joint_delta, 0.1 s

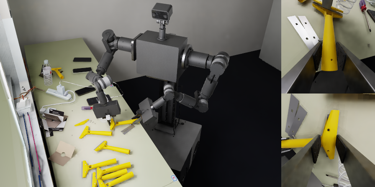R joints 153 -92 35 67 63 -103 -150, 465 -167 32, -15 19 -97, 43 -87 -23, 30. L joints -84 -103 158 -111 8 73 -16, 372 -52 23, 28 -67 -69, -77 -59 26, 27. Torso joints 500. Base. Camera 1702 624 1258, -75 -35 -56, -43 90 0

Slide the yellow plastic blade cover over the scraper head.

R498500500497500500500496 L500500500500500500500488 B500500500
